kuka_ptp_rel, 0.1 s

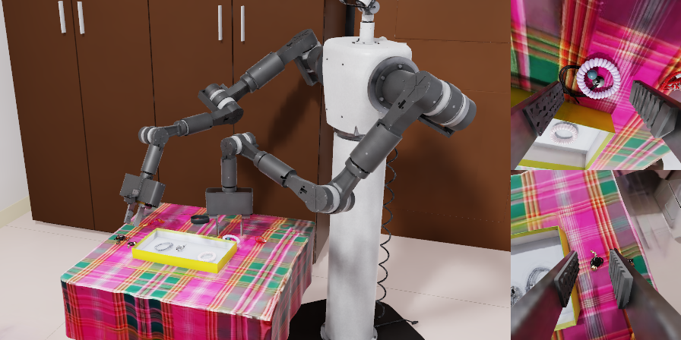R joints -32 94 55 -33 36 57 -17, 768 -63 82, 42 31 -85, 59 -81 0, 31. L joints -120 -108 151 -76 -19 105 44, 474 28 40, 0 1 -100, -94 35 0, 70. Camera 989 1678 878, -32 -88 -34, -94 34 0

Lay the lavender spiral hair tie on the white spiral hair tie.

L: PTP_REL {A1 0.12, A2 -0.06, A3 -0.36, A4 0.25, A5 -0.01, A6 -0.03, A7 -0.36}
L: GRIP(68.6)
